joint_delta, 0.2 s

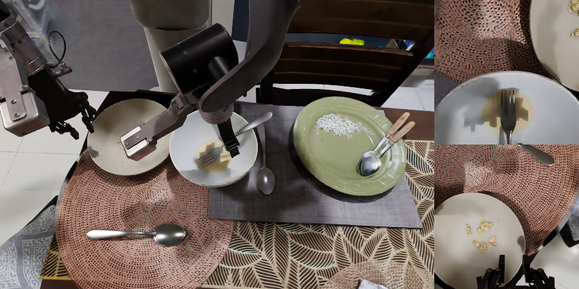R joints 82 65 -98 -128 132 43 -52, 328 -160 119, 23 20 -95, 43 -90 -8, 24. L joints -111 17 137 -101 -122 59 11, 329 125 72, -9 16 -98, -89 -46 1, 22. Camera 585 92 552, -46 3 -89, 1 100 3

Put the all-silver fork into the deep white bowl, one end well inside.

R500500500500500500500499 L482507496490495509496501
